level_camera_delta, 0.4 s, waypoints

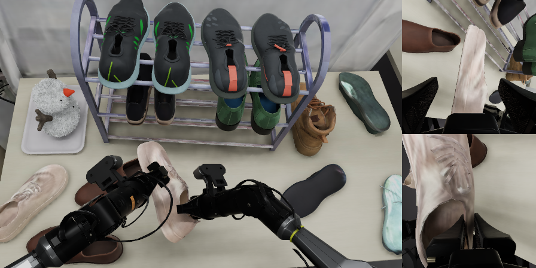R 43 853 207, -57 81 11, 81 54 23, 13. L -64 773 242, 27 80 53, 72 -53 44, 99. Camera 1046, 8 90 44, 100 -9 0

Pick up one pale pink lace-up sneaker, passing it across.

R484492498501499506487 L498498502500499501501
